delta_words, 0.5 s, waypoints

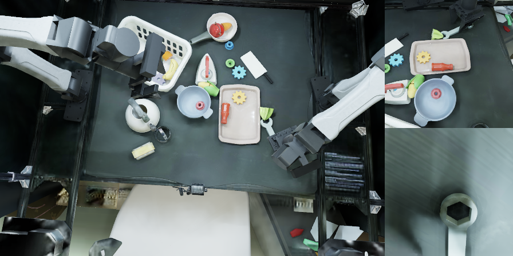R 297 915 162, 3 100 2, -92 3 -39, 57. L -96 680 265, 73 67 -11, -14 -1 -99, 73. Camera 937, -1 98 20, 100 1 0

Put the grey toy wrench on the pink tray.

R left 1 down 7 near 1 tipaway 0 open 1 L right 0
